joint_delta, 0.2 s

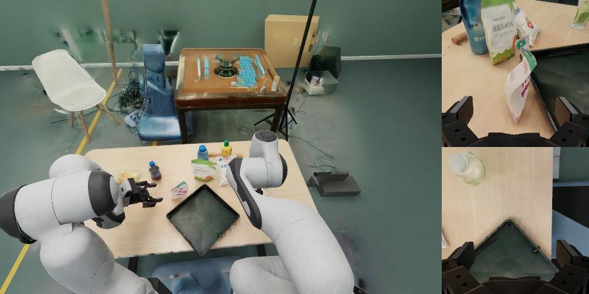R joints 1 -40 1 -154 -1 113 44, 324 -246 309, -2 -2 -100, -100 -4 2, 85. L joints -26 6 44 -155 -91 117 111, 424 204 138, 42 -76 -49, -88 -48 0, 85. Camera -125 -68 1100, 66 -5 -75, -4 -100 3

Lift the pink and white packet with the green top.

L480575461530431480521500
